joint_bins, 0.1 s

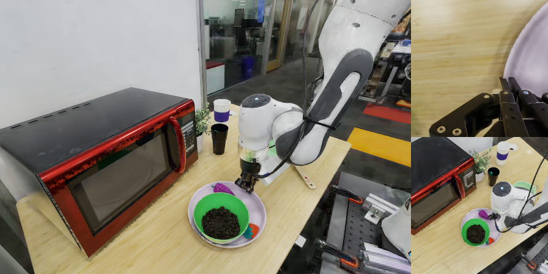R joints 4 16 8 -144 -23 158 46, 436 90 28, -2 -11 -99, 26 96 -11, 6. Camera 273 581 554, 50 -69 -53, -81 -58 0

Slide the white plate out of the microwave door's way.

125 126 126 123 127 131 124 0
